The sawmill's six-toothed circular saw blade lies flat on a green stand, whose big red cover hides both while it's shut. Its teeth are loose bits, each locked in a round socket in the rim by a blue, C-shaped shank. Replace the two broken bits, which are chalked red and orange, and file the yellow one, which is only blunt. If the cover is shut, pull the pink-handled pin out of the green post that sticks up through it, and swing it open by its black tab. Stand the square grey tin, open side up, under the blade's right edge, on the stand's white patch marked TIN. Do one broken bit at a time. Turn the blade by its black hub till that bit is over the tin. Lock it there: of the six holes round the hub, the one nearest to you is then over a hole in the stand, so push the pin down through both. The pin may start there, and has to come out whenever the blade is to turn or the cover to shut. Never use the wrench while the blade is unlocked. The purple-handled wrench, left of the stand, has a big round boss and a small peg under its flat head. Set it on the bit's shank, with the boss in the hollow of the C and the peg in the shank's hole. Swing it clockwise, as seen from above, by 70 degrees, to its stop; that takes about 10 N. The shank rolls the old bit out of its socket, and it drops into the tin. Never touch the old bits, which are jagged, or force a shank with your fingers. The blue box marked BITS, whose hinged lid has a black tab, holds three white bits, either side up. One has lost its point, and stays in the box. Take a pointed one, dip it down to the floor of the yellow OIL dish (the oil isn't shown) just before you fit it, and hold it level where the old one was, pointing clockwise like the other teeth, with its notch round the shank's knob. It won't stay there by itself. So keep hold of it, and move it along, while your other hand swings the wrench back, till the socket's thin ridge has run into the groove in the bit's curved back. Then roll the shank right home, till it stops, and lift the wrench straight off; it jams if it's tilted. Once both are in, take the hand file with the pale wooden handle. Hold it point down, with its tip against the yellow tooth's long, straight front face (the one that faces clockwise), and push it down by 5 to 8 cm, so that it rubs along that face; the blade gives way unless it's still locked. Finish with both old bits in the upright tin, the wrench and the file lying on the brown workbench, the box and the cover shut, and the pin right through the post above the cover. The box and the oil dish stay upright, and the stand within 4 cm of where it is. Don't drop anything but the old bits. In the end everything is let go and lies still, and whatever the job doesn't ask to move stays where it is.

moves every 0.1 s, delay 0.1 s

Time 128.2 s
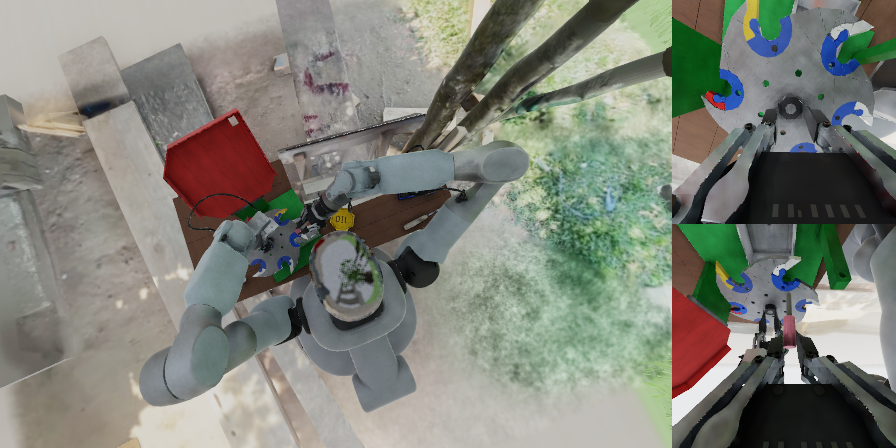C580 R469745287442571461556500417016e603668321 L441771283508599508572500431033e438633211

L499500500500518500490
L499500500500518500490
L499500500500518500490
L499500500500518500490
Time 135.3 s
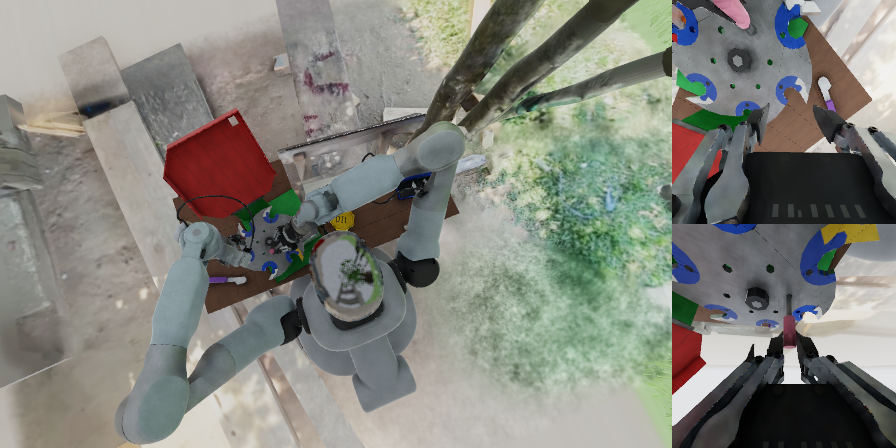C580 R446760272442572462555500417016e566662329 L419759271499600500453499412059e418649188

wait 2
R500501500
R501502500500499501490
R501504500
R501505501
R500505501
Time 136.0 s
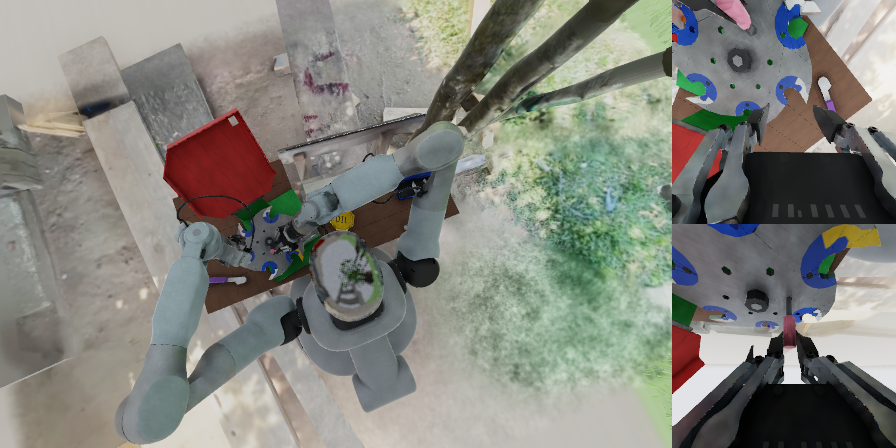C580 R446762272442572461556501417016e565663330 L419759271499600500453499412059e418649188

R500506500
R500509500
R500511500
R500510500
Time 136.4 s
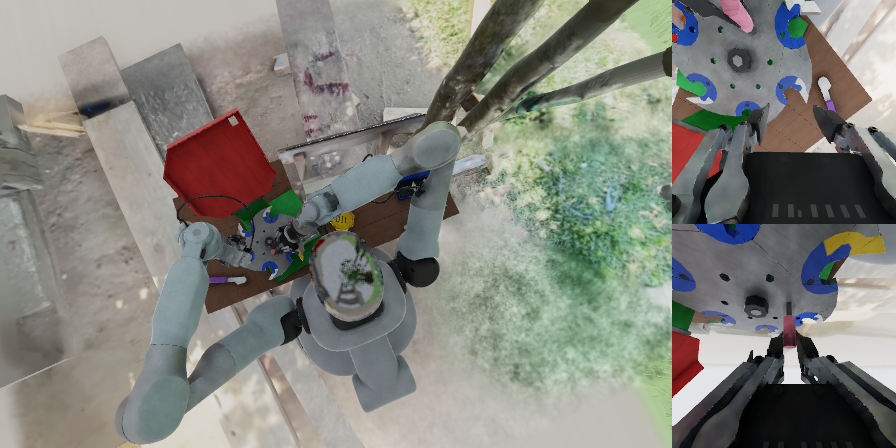C580 R446764272442572461556501417016e564664331 L419759271499600500453499412059e418649188

R500506500
R500505500
R500505500e500508505
R500505500e500508506
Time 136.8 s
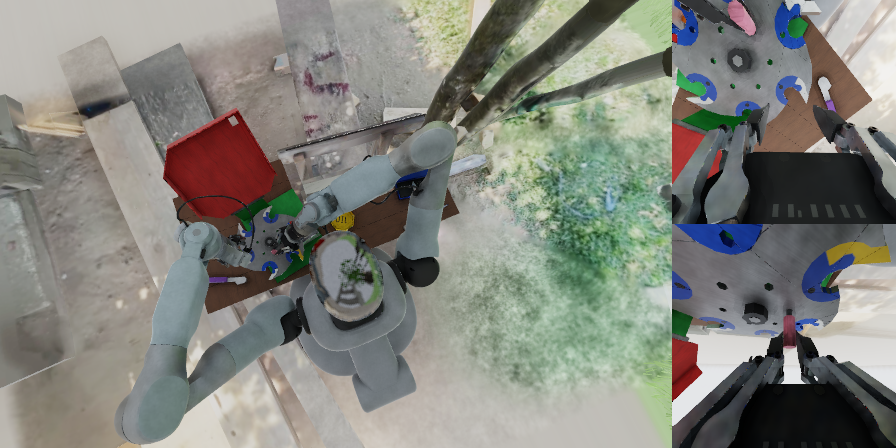C580 R446767272442572461556501417016e563665332 L419759271499600500453499412059e418649188

R500504500
R500504500
R500504500
R500503500
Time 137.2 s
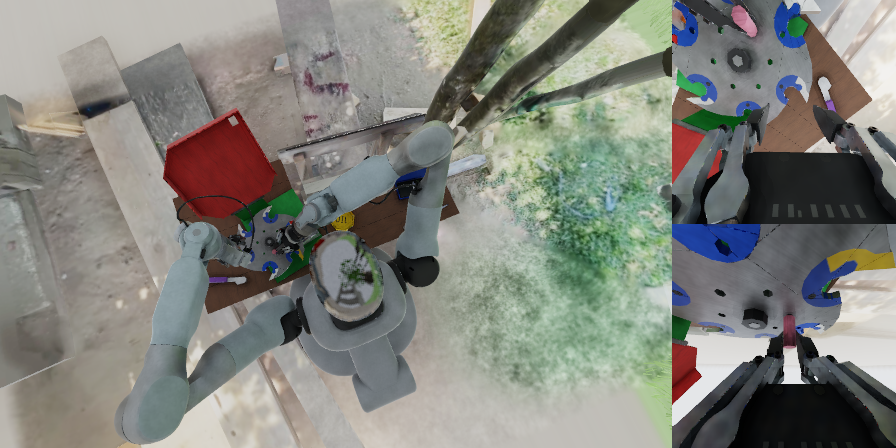C580 R446769272442572461556500417016e562667333 L419759271499600500453499412059e418649188

hold
hold
hold
R500500500500500500525 L487504493497494497500
R500500500500500500525 L475508486494488495500
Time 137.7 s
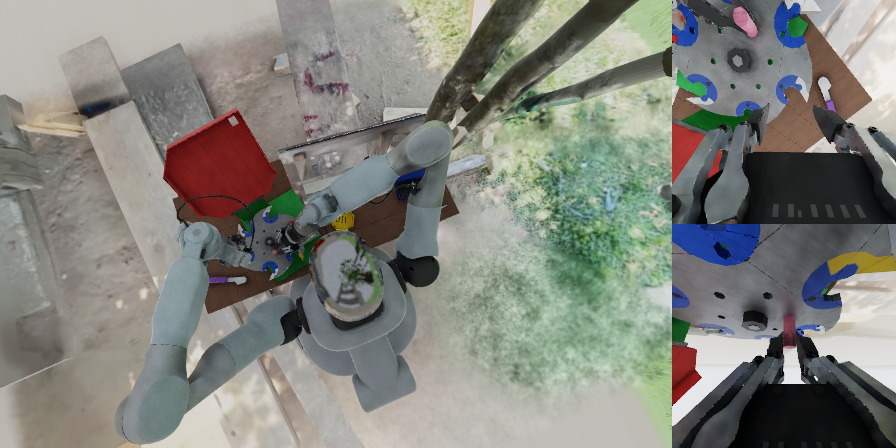C580 R446770272442572461556500417017e562668333 L418760270499600499454499411059e417649188

R500500500500500500521 L480506490496490496500
R500500500500500500508 L481507491497491496500
L476511486496490495500
L476511487496490496500
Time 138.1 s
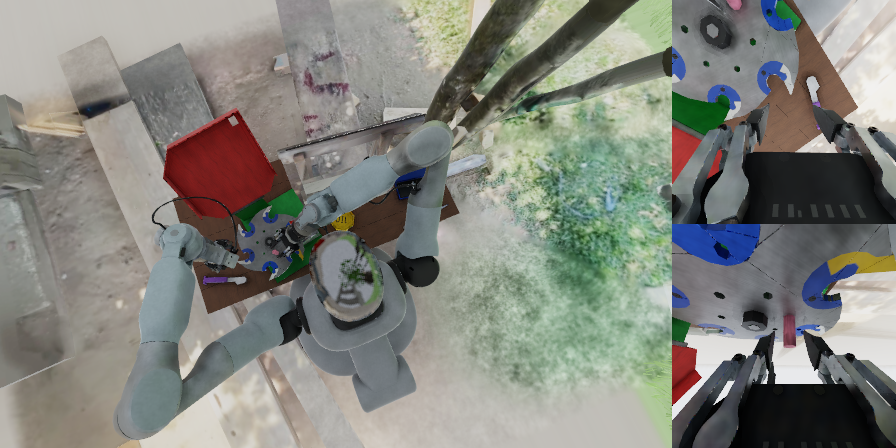C580 R446770272442572461556500417039e562668333 L409763265506600493467495406060e415650189

L478514487496490496500e494502506
Re502506504 L477519485496489495500e491503508
Re502506504 L480518486496490496500
R502488501 L482520487496491496496
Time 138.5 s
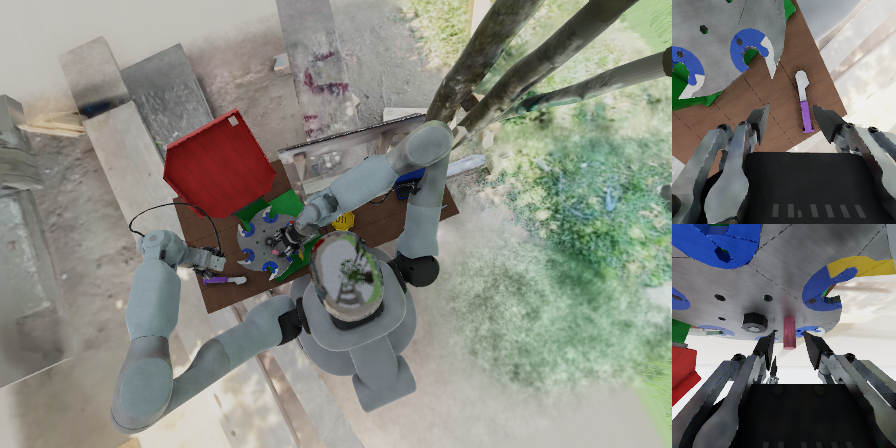C580 R446770273442572461556500417039e563668334 L400770259514598488481491402060e411652192

R505478504 L482524486496490495500
R505475504 L483524486496490495500
R506479505499502500500 L482523487496490496500
R508481505499504499500 L482525486496490496500
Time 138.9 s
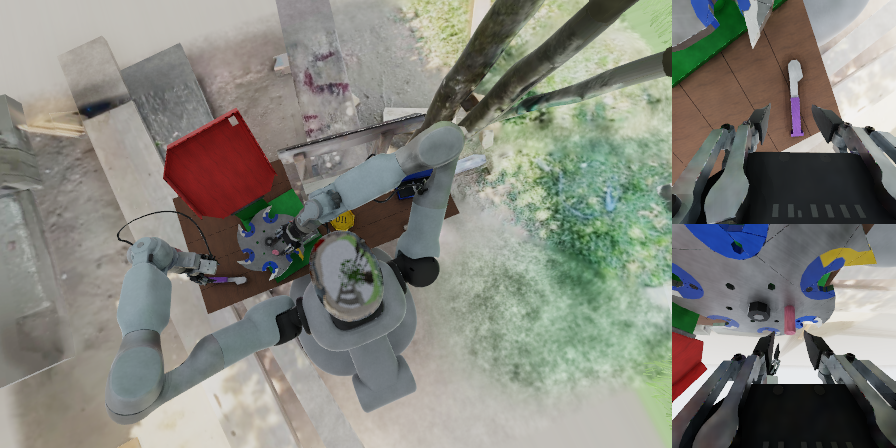C580 R448763274442572461555500417039e568666332 L393779253522596485493486401056e405657195

R507483505499504499500 L484525486496490496500
R509486508498508497500 L491513492498494498500
R512490512497514494500 L497503499
R513492513498516494500 L500499502
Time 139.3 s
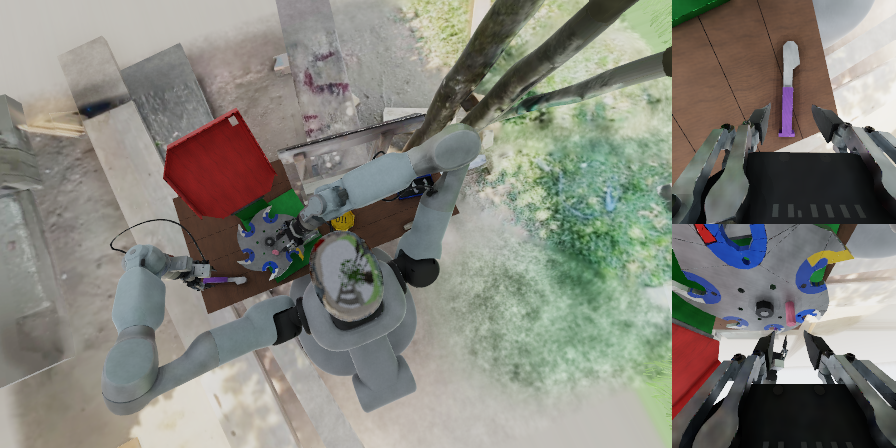C580 R452758278441574466545494411039e576664329 L388786249528595483503482402056e400661197

R514493513497516494500
R515494513497517494500
R515495515497518494500
R516496514497517494500
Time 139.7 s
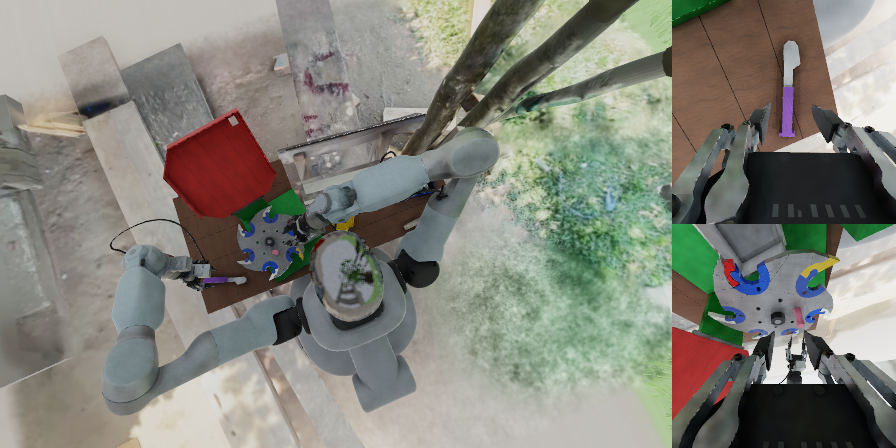C580 R458756284441578477520486403039e583659323 L388786249528595483503482402056e400661197

R516495515497517494500
R516496515497517494500e512483476
R516496515497518495500e511483475
R517497515498518495500
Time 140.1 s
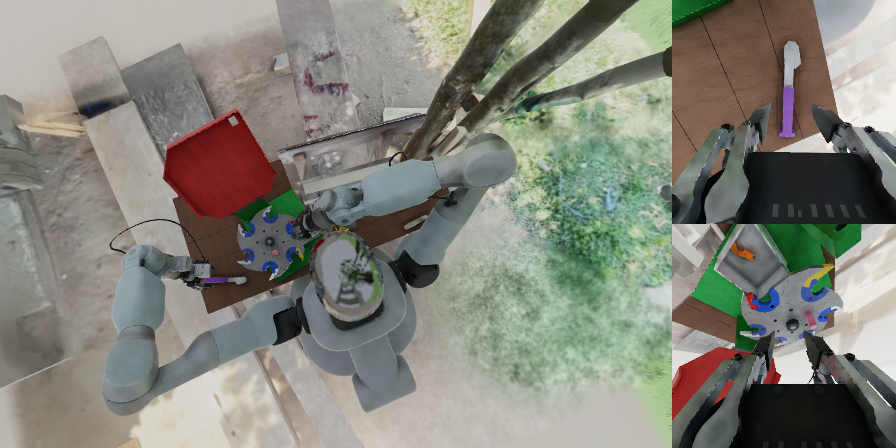C580 R465754290444582488492480402039e588653316 L388786249528595484503482402056e400661197

R518497514498518495500
R517497514498518496500
R517497513498518497500
R518498512497518497500
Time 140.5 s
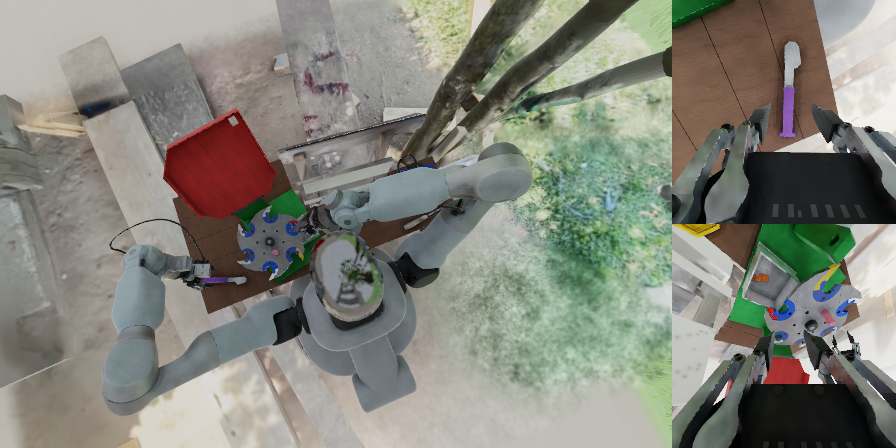C580 R473754296448586500464478409039e592648307 L388786249528595484503482402056e400661197

R518499513497518496500
R518499513497518497500
R519499512498518497500e508497487
R520500511498519497500
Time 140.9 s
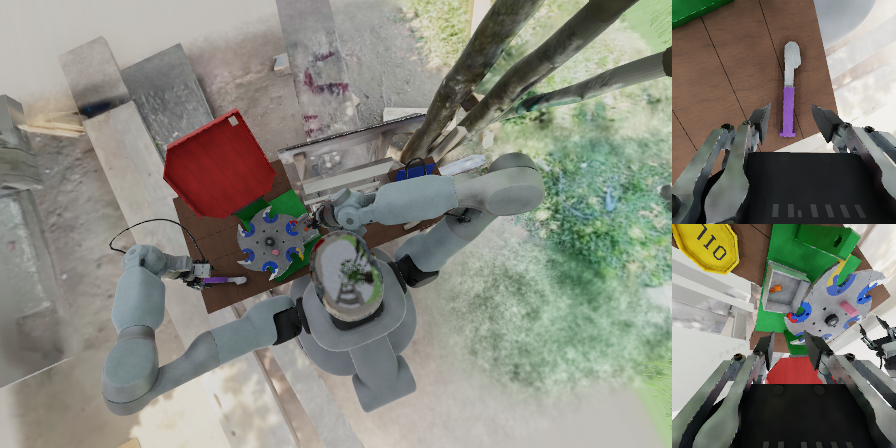C580 R480753301454588509439476424039e595645299 L388786249528595484503482402056e400661197

R519500510498519498500
R520501510498518498505
R521502510497518498505
R522503511497519499500e510502493
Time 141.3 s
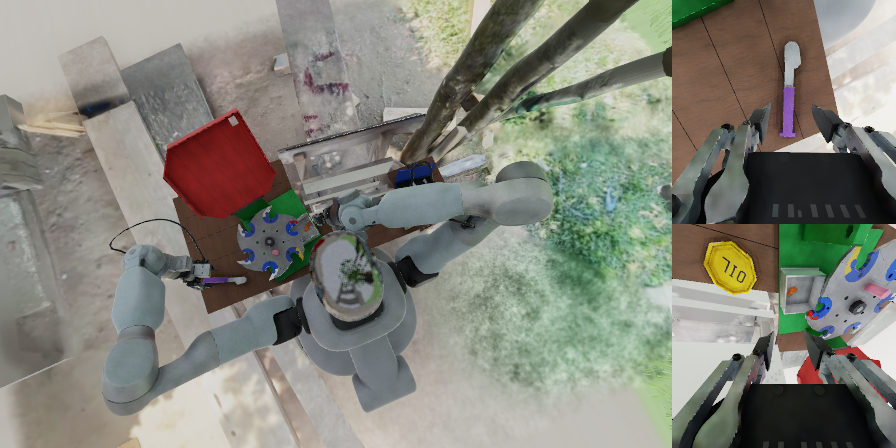C580 R490754306462591518418476448043e598644294 L388786249528595484503482402056e400661197

R522503511497519499500
R521503509497517499500
R518502509498514500500
R515502507498511500500
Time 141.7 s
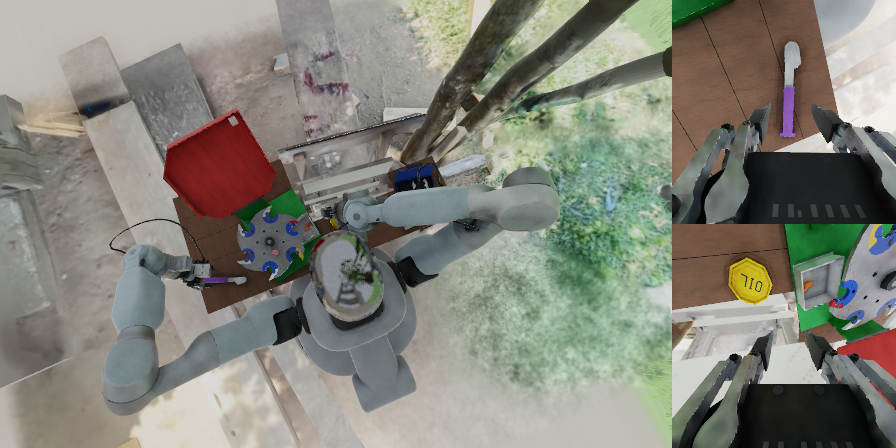C580 R498755310468592523408476469044e601644291 L388786249528595484503482402056e400661197

R512502506498509500500
R509501505498508500500
R507501504498506500500
R505501503499504501500e506505503
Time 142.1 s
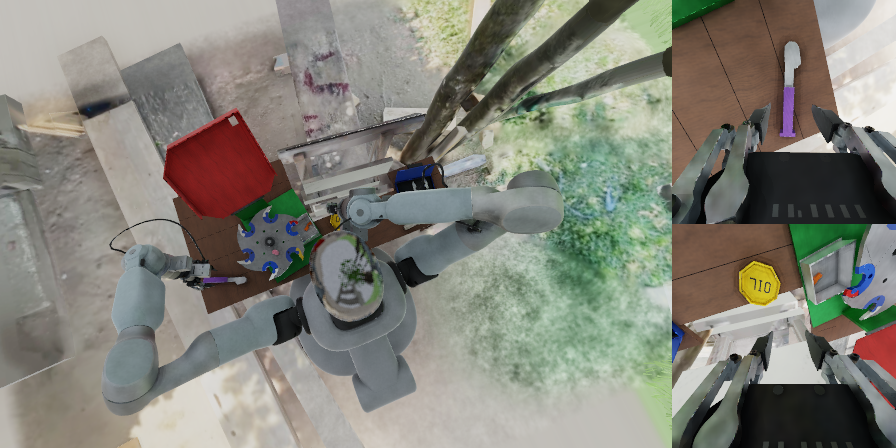C580 R503756312472593524405476482044e603645290 L388786249528595484503482402056e400661197

R504500503499504501500e506505503
R505501502499504500500
R504501502499504500500
R504500502499503500500
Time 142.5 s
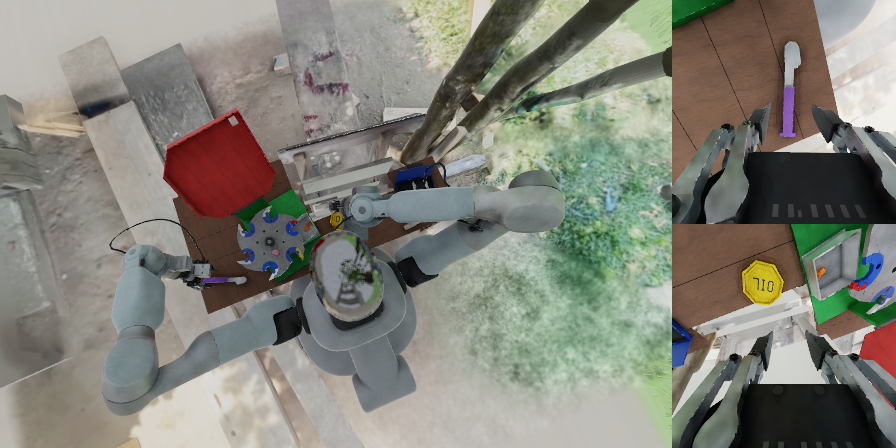C580 R505757313473593525404475488044e605646291 L388786249528595484503482402056e400661197

R503500502499503501500
hold
hold
hold
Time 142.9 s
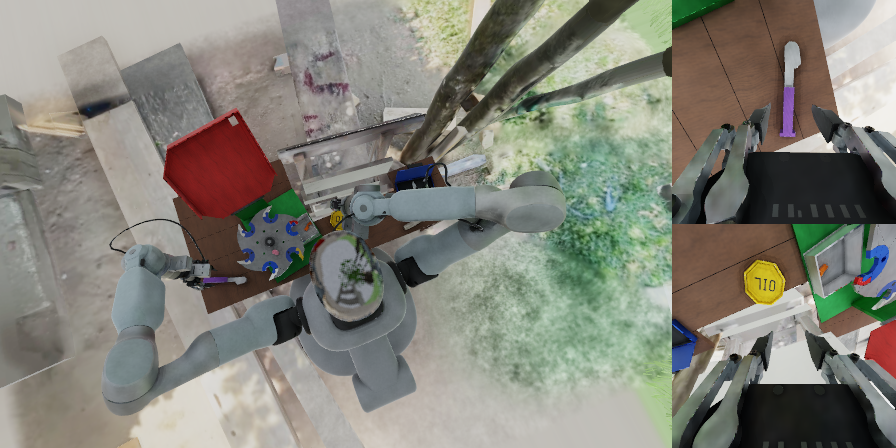C580 R506757314474593525404475491044e606647291 L388786249528595484503482402056e400661197

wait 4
R511502506498508500500
R521505512496516500500
R526506515495518500500
R526506516495518500500
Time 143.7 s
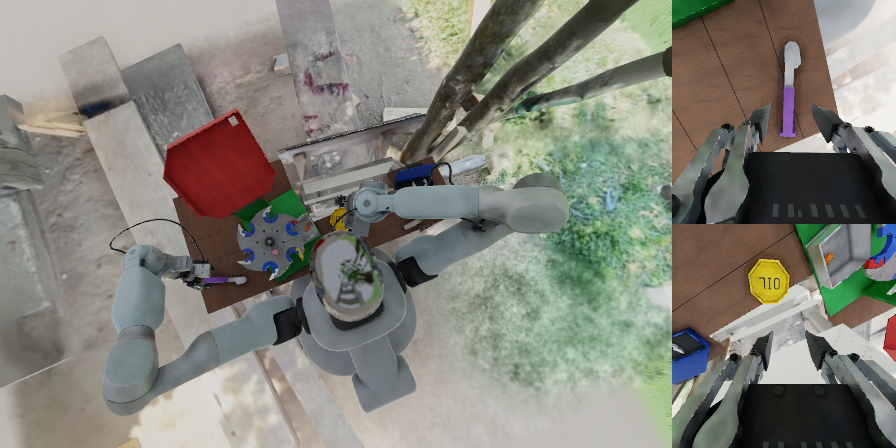C580 R511758317477594525404474507044e609649290 L388786249528595484503482402056e400661197

R526505516495519501500
R527506515495519501500e518516502
R527506513495519501500e519518502
R527506512495519501500
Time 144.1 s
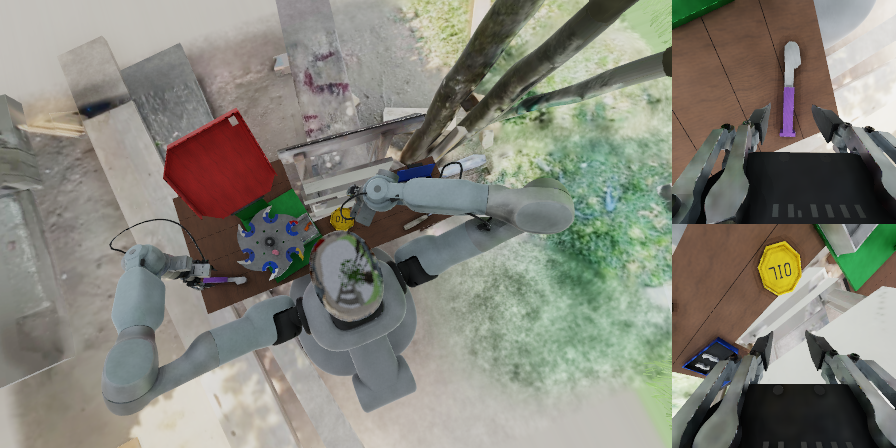C580 R522761323483596524410475535044e616654290 L388786249528595484503482402056e400661197

R528506510495519501500
R529506509495519502500
R529507507495519502500
R529507505496519502500
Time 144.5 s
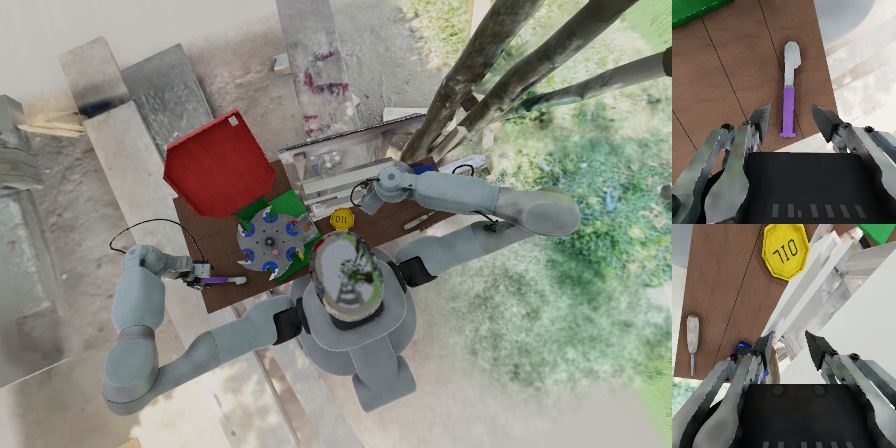C580 R533763327487597521423477560044e624661288 L388786249528595484503482402056e400661197

R529507504496519502500
R529508503496519502500
R529508502496519502500e510504476
R528508502496519503500e505497472
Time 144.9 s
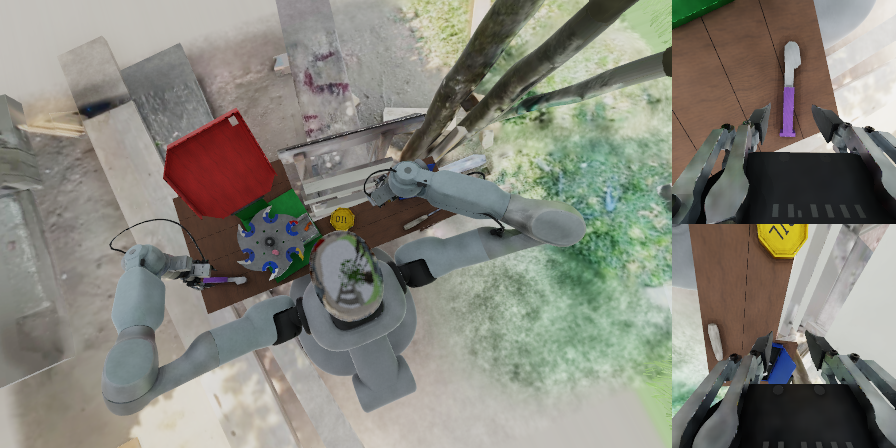C580 R545767328490598518444479580044e632668282 L388786249528595484503482402056e400661197

R528508503497520502505
R526508502497520502505
R523508502497519502500e496489478
R522508503497519502500e491482479
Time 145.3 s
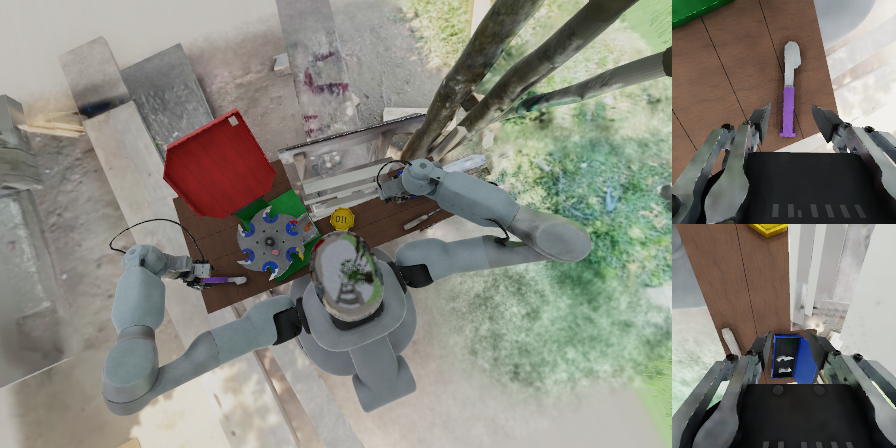C580 R555770329491598516470482594048e634668272 L388786249528595484503482402056e400661197

R524508506498519501500
R521508507498519502500
R518508508497519502500e490487496
R516508509497520502500e481476499
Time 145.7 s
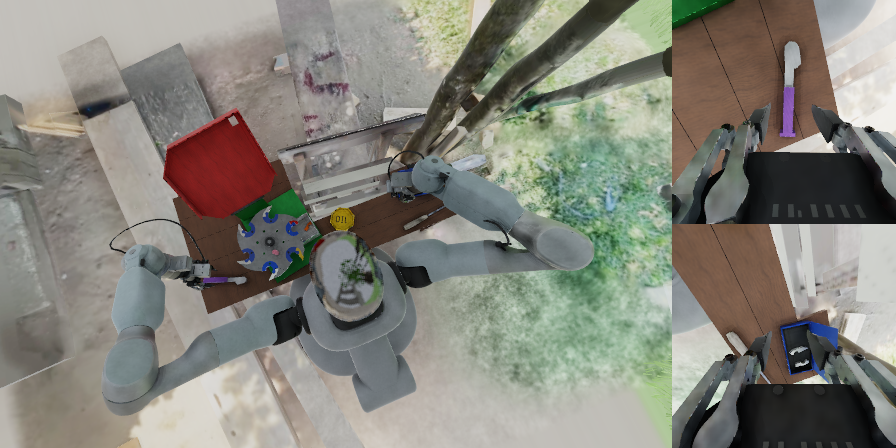C580 R563773331492599514498485599048e632664267 L388786249528595484503482402056e400661197

R520508510498520500500
R519509509498519500500
R517508509498519500500e477476506
R519508509497519500500e475476507
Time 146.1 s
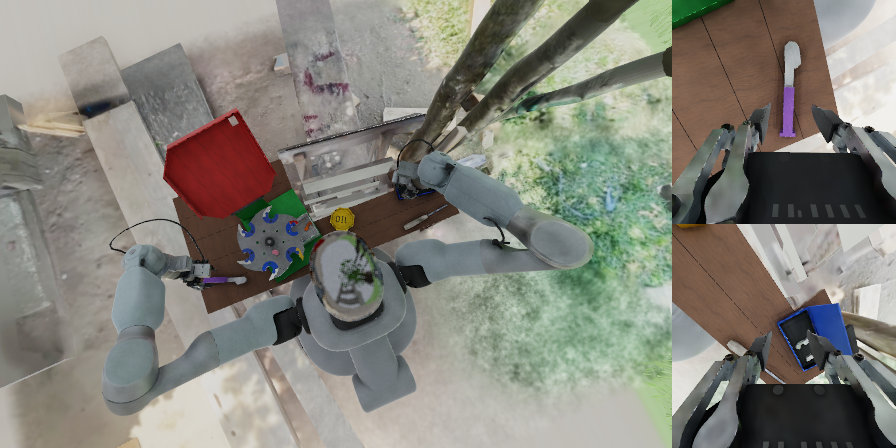C580 R568777335493599513527489596048e626657267 L388786249528595484503482402056e400661197

R519508509498519500500
R517508509498520501500
R515508508498519501500e481485511
R516507509498519500500e479484512
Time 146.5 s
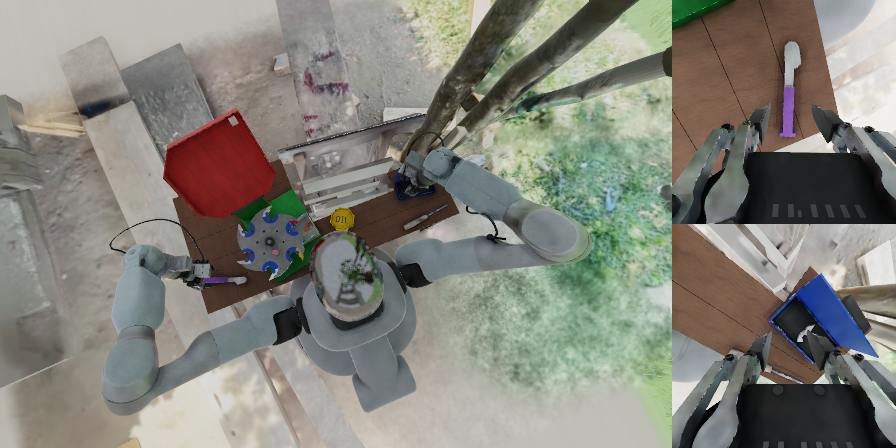C580 R574780339494599511553494584048e619651270 L388786249528595484503482402056e400661197

R516507509498519499500
R515507509499518500500
R508504505499510500500e478486510
R507504504499510500500e469481513
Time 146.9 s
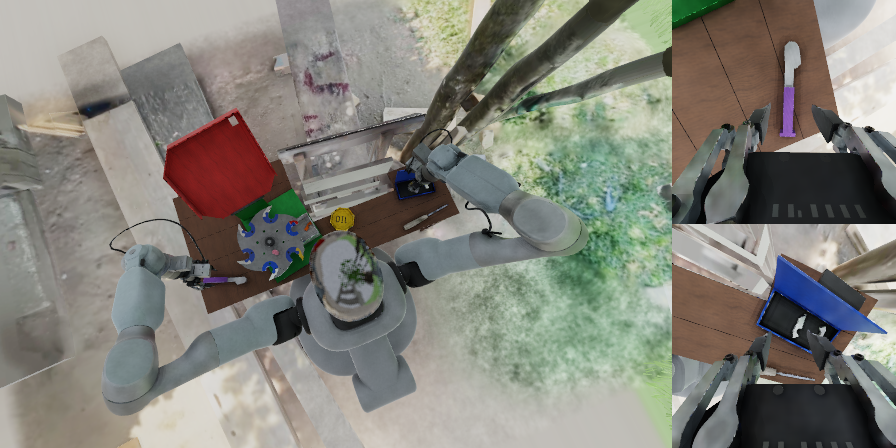C580 R579783342496599510573496568048e613647275 L388786249528595484503482402056e400661197

R510504505499512499500
R510504505499511499500
R506502504499506500500e474488511
R505501503500505500500e467485512
